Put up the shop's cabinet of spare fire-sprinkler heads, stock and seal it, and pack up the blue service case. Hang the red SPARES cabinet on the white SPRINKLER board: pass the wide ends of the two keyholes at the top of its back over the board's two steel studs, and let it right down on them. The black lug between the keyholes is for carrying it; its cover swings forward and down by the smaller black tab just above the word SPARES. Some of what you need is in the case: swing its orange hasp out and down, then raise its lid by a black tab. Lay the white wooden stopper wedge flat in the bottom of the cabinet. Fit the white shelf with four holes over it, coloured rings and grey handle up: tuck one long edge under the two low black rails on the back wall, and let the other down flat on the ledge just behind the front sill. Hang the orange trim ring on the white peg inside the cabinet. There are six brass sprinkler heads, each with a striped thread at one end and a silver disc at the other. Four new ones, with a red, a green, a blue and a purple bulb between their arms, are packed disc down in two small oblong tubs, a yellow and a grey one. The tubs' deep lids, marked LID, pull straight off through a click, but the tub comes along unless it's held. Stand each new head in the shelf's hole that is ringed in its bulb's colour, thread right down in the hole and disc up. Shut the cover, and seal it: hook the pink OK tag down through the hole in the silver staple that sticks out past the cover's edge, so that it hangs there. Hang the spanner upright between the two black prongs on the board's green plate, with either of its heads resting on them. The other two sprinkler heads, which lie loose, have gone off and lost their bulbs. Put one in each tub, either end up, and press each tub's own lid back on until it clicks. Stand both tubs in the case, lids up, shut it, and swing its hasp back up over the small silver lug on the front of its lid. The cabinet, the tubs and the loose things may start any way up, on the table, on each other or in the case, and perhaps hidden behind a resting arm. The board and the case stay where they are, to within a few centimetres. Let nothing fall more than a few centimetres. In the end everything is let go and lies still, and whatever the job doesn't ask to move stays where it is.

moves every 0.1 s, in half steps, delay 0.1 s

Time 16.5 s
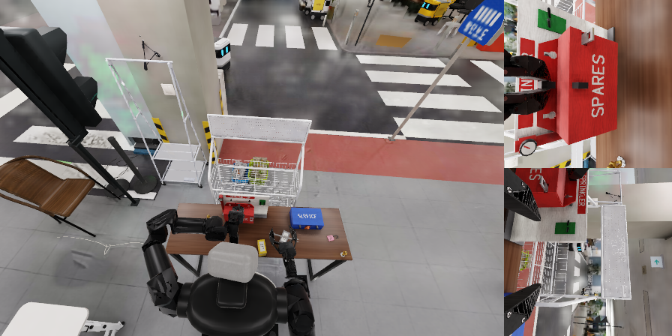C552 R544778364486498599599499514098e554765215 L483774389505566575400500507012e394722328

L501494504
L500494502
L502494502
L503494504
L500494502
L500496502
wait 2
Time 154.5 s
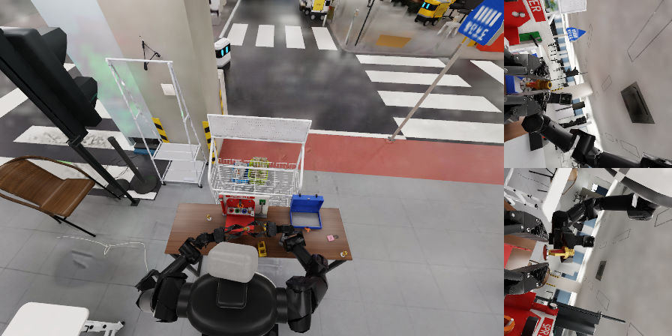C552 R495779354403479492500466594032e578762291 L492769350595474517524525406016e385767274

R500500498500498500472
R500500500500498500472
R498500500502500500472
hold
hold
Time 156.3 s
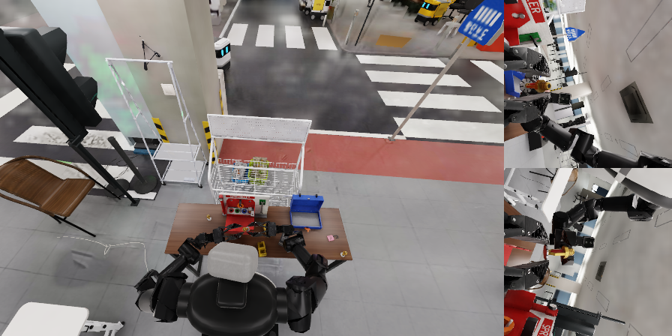C552 R495779354403479491499466594028e578762291 L489769350595473517523525406028e383765273

L399522523484480512500
R494492483511498494490 L388516532481476514500
R489484466521498485490 L385516534479474517500
R485476450536496478490 L404512528482478514500
R482470443546494476490 L426510520486484511500
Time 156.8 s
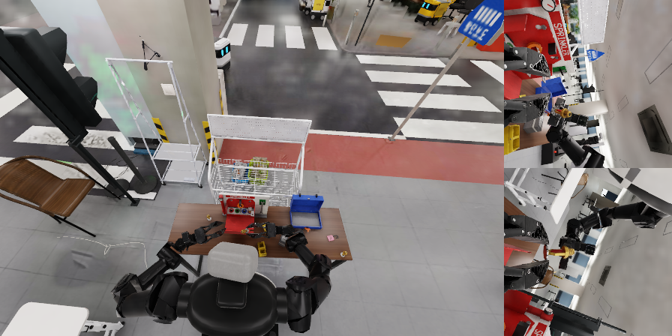C552 R493778350401488489496456590028e583759290 L462773358592487538539515409028e368750267

R479474468550494473490 L464508505491494506500
R477482497552494473490 L490504500
R476486521552494473490 L501504496
R476490532552496473490 L500504498
R477490537553496472490
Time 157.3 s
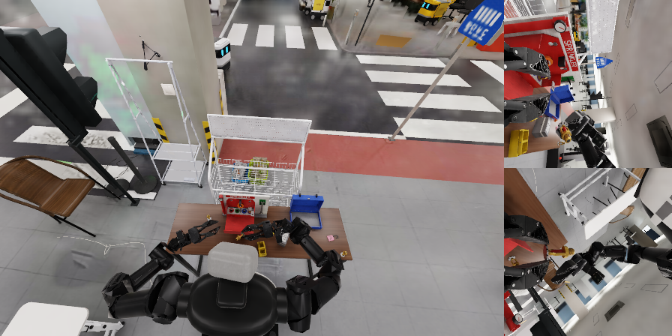C552 R487776346403519486476426562029e591751292 L455773359590492542543512411028e363743266

R477490536553496472490
R475488536552496473490e492494518
R472488532552494473490e488498519
R472490532552494473490
R472490534552494473490
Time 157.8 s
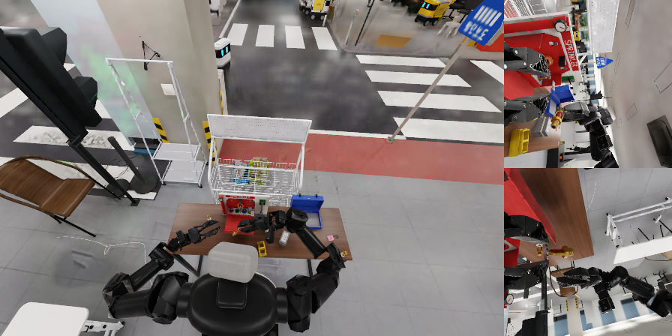C552 R482776354411546496455415527029e591748296 L455774359590492542543512410028e363743266

R472490532552494473490
R472490532553494472490
R472490530553494472490
R472490530552494473490
R469492529550494473490
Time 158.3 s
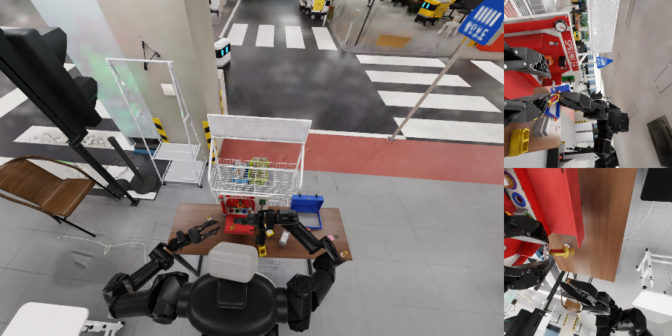C552 R476776364428566522431430483029e587746302 L455774359590492542543512410028e363743266

R469494529552494473490
R469494529552494473490
R471496529549494471490
R472508541549494471490
R474520552551494471490
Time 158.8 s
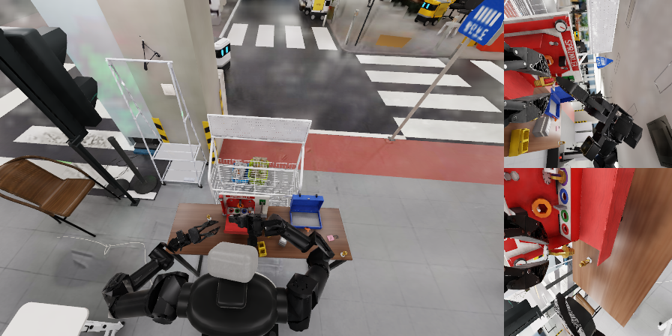C552 R471776373443567548419461457029e581747307 L455774359590492542543512410028e363743266

R481538563546494474490
R487548572540494477490
R495546564529498482490
R496538548521498485490e476512503
R495518526511498494490
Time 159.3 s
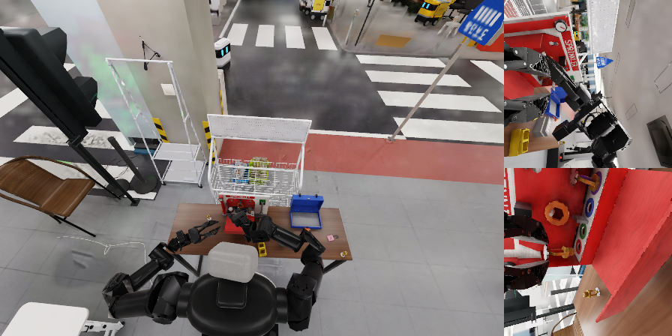C552 R467785391455554571416501445029e573749310 L455774359590492542543512410028e363743266

R497510505
hold
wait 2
R500510502498502498490
R503518505495504497490
R503514504
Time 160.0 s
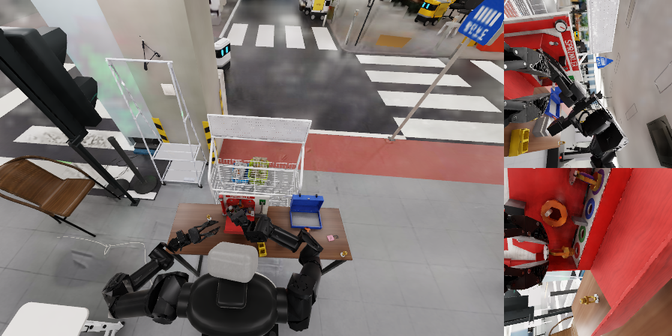C552 R467788393456554572416504446029e571750310 L455774359590492542543512410028e363743266

R500506502
hold
R500504502
R500508502
R500512502
R500514500
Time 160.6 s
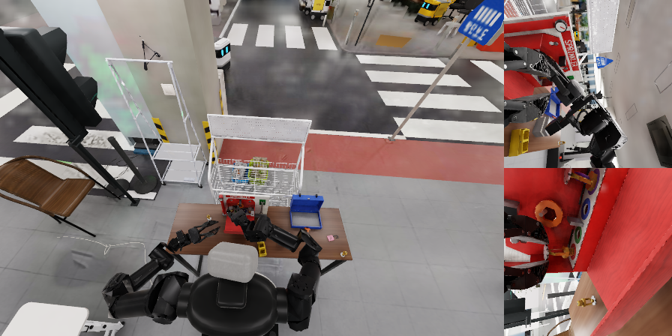C552 R467789394457555572416504446029e570751311 L455774359590492542543512410028e363743266

R500516502
R498518502
R498516502
R498508500
R500504498
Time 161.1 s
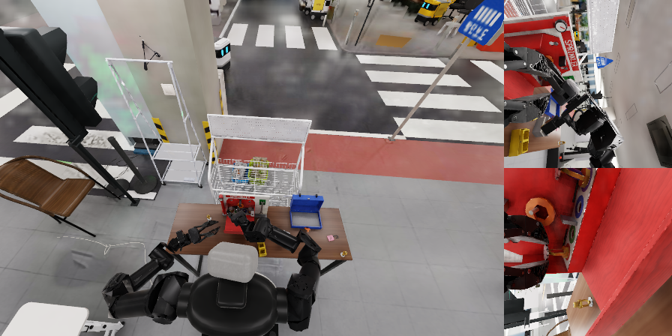C552 R467792395457555572416504446029e569752310 L455774359590492542543512410028e363743266

R500504498
R500504498
R500504498
R500504498
R502504498
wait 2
R500502498500500500514
R500502498500500500505
hold
R501496504
R501496504
